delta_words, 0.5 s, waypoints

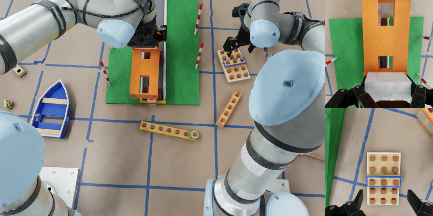R 314 809 582, 0 100 0, 98 0 21, 87. L -49 702 540, 0 99 15, -100 0 3, 77. Camera 900, 1 92 39, 100 -1 0

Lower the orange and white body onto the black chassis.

R right 0 open 1 L right 21 down 11 near 10 tipaway 0 close 40
